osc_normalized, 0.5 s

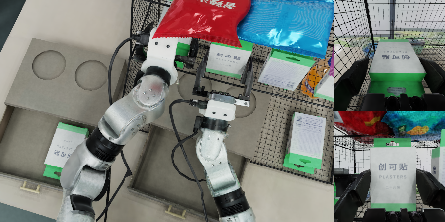R 445 0 264, 89 4 45, 6 -100 -2, 71. L 486 111 248, 98 -1 -19, -1 -100 0, 81. Camera 73 16 934, 34 9 -94, 26 -97 0

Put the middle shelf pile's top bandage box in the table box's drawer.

[0.000, 0.000, 0.000, 0.000, 0.000, 0.000, -0.60, -0.001, -0.005, 0.001, 0.004, -0.002, -0.001, -0.54]
